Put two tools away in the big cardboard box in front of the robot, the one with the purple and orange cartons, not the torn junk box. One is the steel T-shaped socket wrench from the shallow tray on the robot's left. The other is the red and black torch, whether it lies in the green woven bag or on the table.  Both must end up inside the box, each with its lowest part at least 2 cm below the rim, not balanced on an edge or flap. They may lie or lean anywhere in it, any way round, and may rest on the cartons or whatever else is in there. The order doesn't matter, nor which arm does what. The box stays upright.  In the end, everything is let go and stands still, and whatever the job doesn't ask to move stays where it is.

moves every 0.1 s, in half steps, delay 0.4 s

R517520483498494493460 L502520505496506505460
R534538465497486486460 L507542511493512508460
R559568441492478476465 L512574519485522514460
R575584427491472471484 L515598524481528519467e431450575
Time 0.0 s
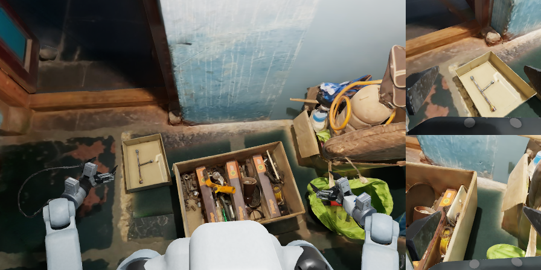C569 R618793313461559571588500548102e619739174 L395789330527557578594504465101e399749184

R582592419489472471494 L514608526478532520479e430446594
R583594417487472470500 L513616524476532521490
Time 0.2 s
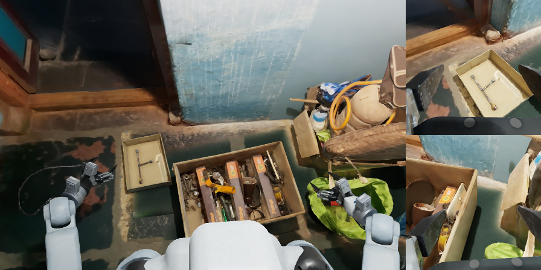C569 R619795311460560569586497552081e620737174 L395791331527559576592506462081e397748186

R583594421487468470500 L512614526477532524500
R586596425488468468500 L514612526477534524500
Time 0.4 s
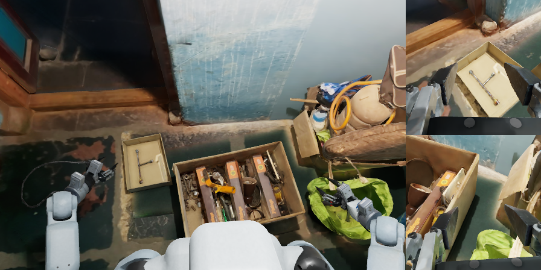C569 R625802305460566564579490560060e623734174 L397799333530565570588509454054e392744192

R590600439488466468500 L515610529475534523500
R591602452487464470500 L515606535475532523500
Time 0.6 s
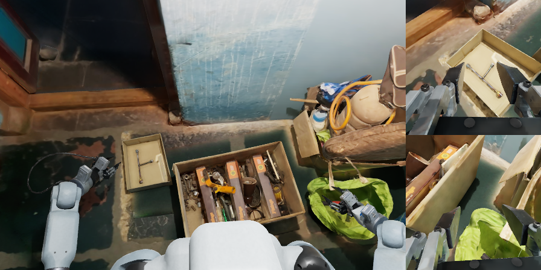C569 R634811297461572558570483569056e625731176 L398810336533572561581511443040e385739202

R595600477488464468500 L519604536475532523500
R596604488486462467500 L518602538477532524500
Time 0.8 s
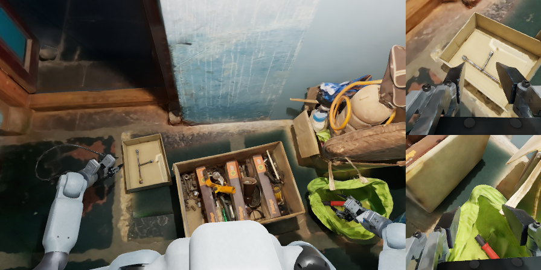C569 R642820290464579550558477578056e629729178 L400822338533580550572513432039e382738213

R586590516484458467500 L516590533477530522500
R579574535484458467500 L514578526478526520500
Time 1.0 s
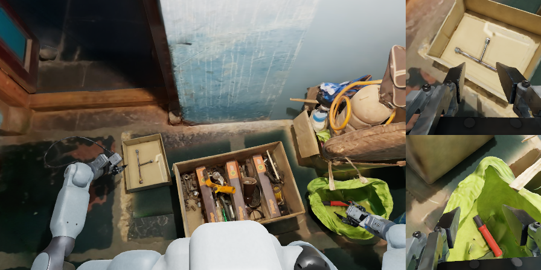C569 R651831284467585542544475586056e633729183 L401834341531587538561512422039e384743225

R553542542489466477500 L506554519486516514500
R534520536491476484500e524490570 L504538512490510509500
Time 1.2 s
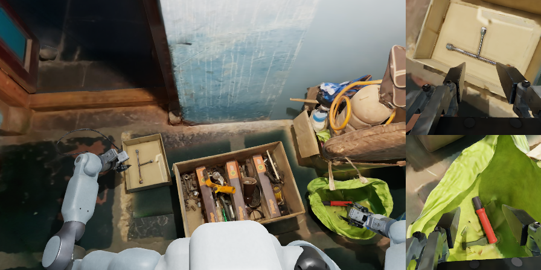C569 R662841282473590534528474592056e638729191 L403845344526593526550510414039e388749237

R517508519496488492500e514488537 L495520502494504506500
R507502505 L501506504
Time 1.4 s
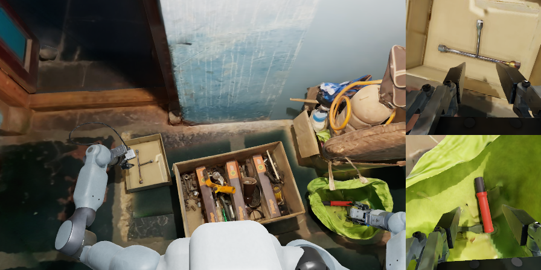C569 R671850284480595524509477597056e642730202 L405855347521597515539506408039e394753248

R501506492 L497500501
hold
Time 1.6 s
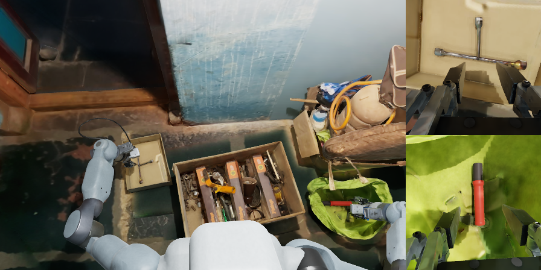C569 R675853287484597520499480598056e645731209 L407859349518598511535504406039e397755254

hold
hold
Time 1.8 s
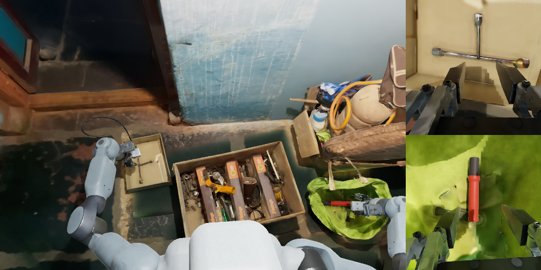C569 R677853290486597518493481598056e647729214 L406861349516598508533502406039e399755258

hold
hold
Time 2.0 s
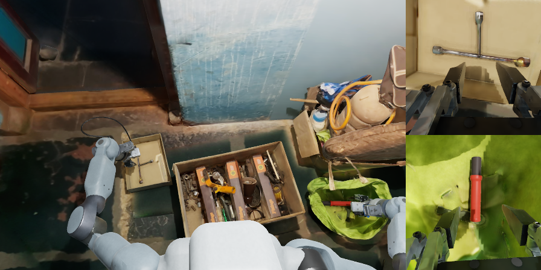C569 R677854290486597518493481598056e647729214 L406861349516598508533502406039e399755258

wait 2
R491558507500508500488 L516546508500502500491
R482616515499516502488 L531592515499502502491
R476618515497512503491 L530596504497500501494
R486590522499506502500 L508572501
R494558523 L494548500
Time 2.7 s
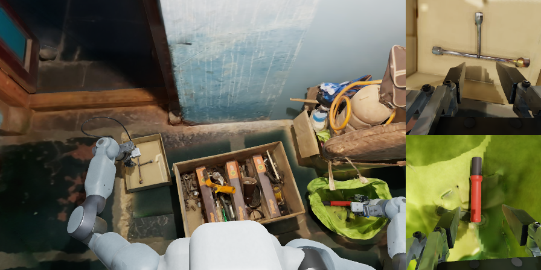C569 R677856290487597518494481598055e646732214 L406863350516598508533503406038e401756259

R496544511 L498536499
R500526506e498508525 L496524499
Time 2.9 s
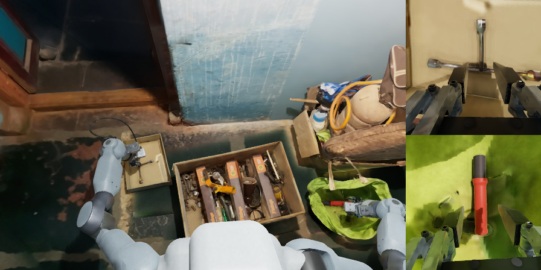C569 R674868290487598517498482598046e643741218 L411873351516598508531503405031e406759263

R500516506e502500518 L498516499
R504508499499500497460 L496508499500500500469
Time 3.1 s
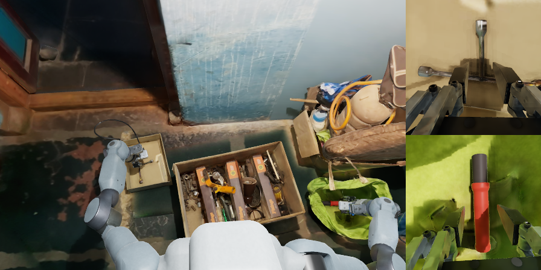C569 R673877292486597518500482598044e640748222 L412879352515598508532503405031e411761266

R502502501501502498460 L498504499500500500469
R500500500500500500469 L496502501500498500482
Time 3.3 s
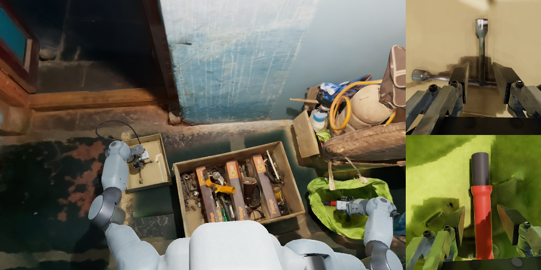C569 R672881294486597518500482598044e638751225 L412882352515599508532503405031e413762268

R499500497500500500476 L497500501500500500494
R501500498500500500476 L498500499500500500494
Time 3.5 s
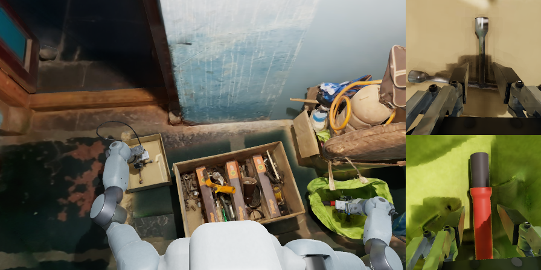C569 R673882294486597518500482598038e638751227 L412883352515599508532502405025e414762269

R501500498500500500476 L498500499500500500494
hold
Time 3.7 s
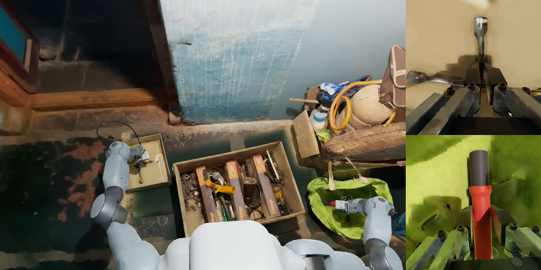C569 R673882294487597518501482598025e638751227 L412884352515599508532502405007e415762270

hold
hold
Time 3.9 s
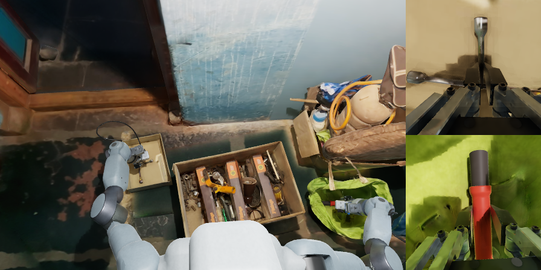C569 R673882294487597518501482598025e638750227 L412884352515599508532502405007e414762269

hold
R502474494499504502490 L499472497
R505450491501506504490 L500444494497500497494
R511422487504510506490 L510406491495502490494
R507408479506516506490 L522380487495502485494
R503394467506522506490 L529368478494502481494
R494386464508528507490e528374427 L538368471493502478494
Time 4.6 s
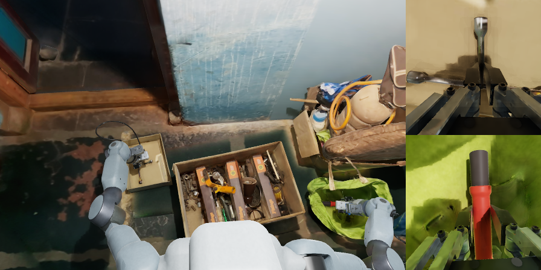C569 R672881293486597518502482598025e639749226 L412882351515599507532501405007e413761268

R470384466509534510490e507388409 L544372465491502478494
R444386467509536512490 L550374462489502477494
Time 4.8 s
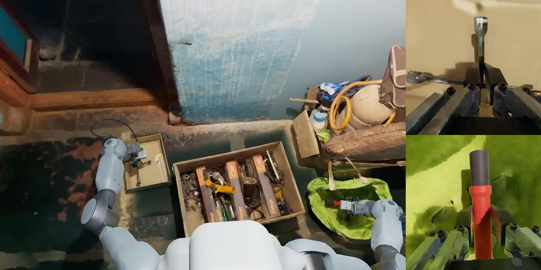C569 R674870292484596522509480597025e643741219 L412870348520598503532496405007e406758264

R419392484510538512490 L555378458491500478494e451450472
R407394505512540513490 L559382455491498478494e448442467
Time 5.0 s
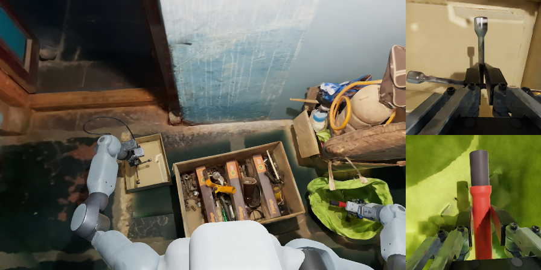C569 R674859289484595527520477595025e646730212 L415857345527596499532490406007e400755259

R390400522512538513490 L566394447493500485494
R387410530510536512490 L583402447494498487494
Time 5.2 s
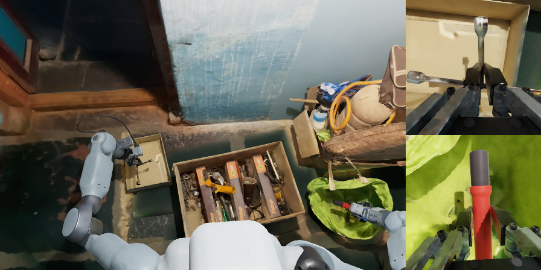C569 R671848286485594532534475591025e645720202 L420844341535593495531483406007e395751256

R380418540509532512490 L601418443500500489494
R380422544505530510490 L611432446505500493494e471464462
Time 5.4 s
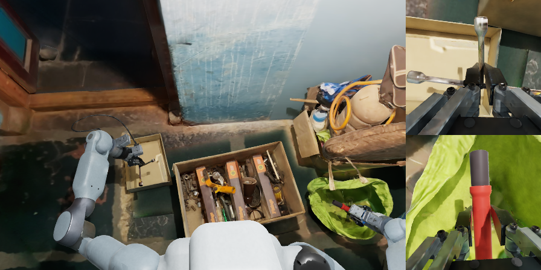C569 R663838283486592537549474583025e640717189 L426831336544590492530477408007e391747253

R373430546500526511490 L623454440506502500494e477466470
R372434550498524512490 L625470436510504508494
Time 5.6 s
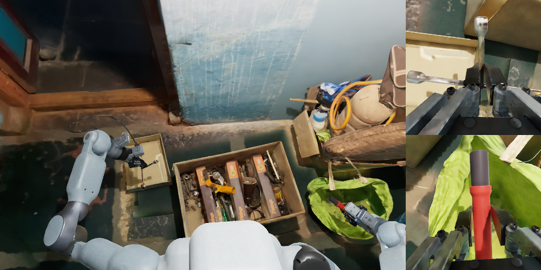C569 R653829285489590542563474573025e634716180 L433821331548587490531473409007e387742249

R367446550493522513490 L634488433512506513494
R365458550492520512490 L624504432513508522494
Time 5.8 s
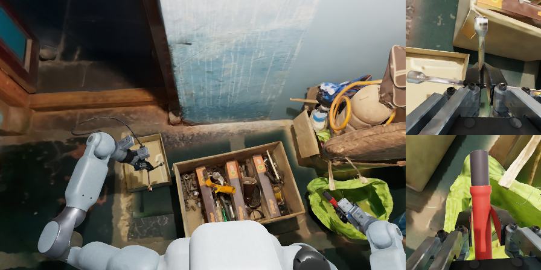C569 R642822288491589544573475564025e630717175 L443813326552585491531472409007e384740245

R363486534483514511490 L626530426515502531494e523302655
R358510522473516510490e610388722 L632550409516498540494e571306700
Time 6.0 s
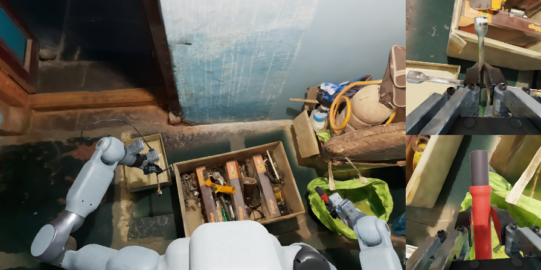C569 R631815292493590544581479556025e629718174 L456809321551586495533475409007e381734243

R350546516471516511490e584462736 L619584392512496549494e618346729
R349574512470518513490e554512747 L590612384513494560494e660406736
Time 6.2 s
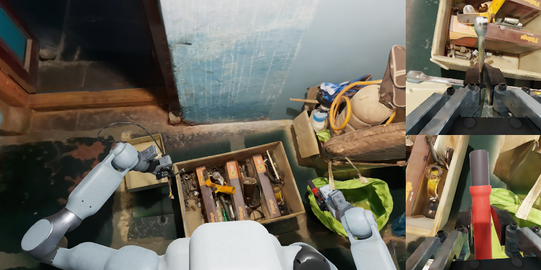C569 R618810298492590544587484547025e634715179 L468807317550587497531479407007e379725247

R378596497474518508490e524524730 L565630389510492561494e685474715
R419604488480518501490e495518704 L560636396509494558494e705530688
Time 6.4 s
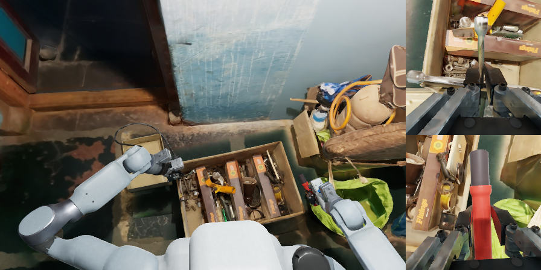C569 R608808302492591541590489543025e644704194 L481808316548587500530484406007e381716257

R453580483487514500490 L548614413505496546494e685546643
R479552488494508498490 L543586433504500531494e653544595
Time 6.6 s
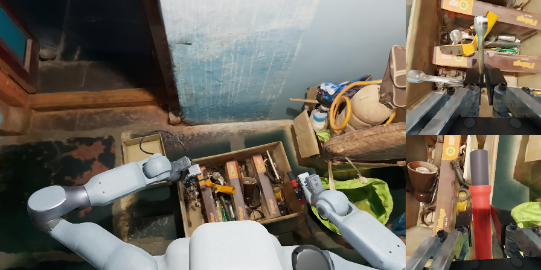C569 R599810305491593536592494538025e650700209 L493810312546589503531487406007e385710268

R489524494 L524538468500504511494
R499510491e495496520 L502508501
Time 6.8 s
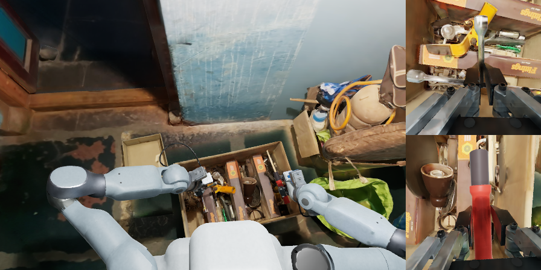C569 R583822305490596527596502529025e653702238 L502821304531595507537495407007e400707287

Re499494510
hold
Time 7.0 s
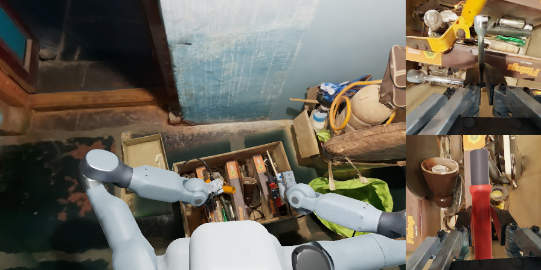C569 R579829304491597524597503525025e651704251 L507831295517598509538502408007e416711300

hold
hold
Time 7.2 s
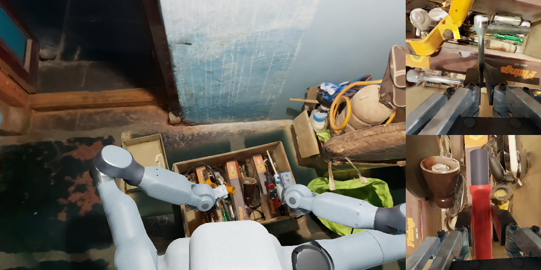C569 R578832303491597523597503524025e650704254 L509834293514599509537503407007e423713303

hold
hold
